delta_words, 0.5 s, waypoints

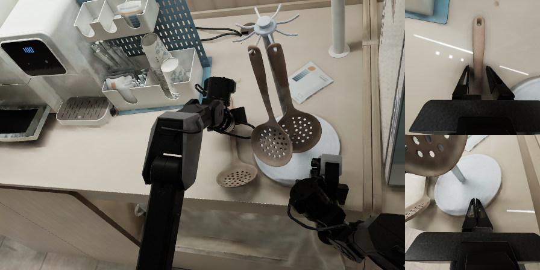R 17 848 448, -5 46 89, 95 30 -10, 0. L -177 858 643, -4 86 50, 100 0 6, 34. Camera 871, -24 79 57, 96 29 0

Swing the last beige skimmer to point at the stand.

R right 9 down 26 near 9 tipnear 4 tipright 2 L right 1 tipaway 0 close 34
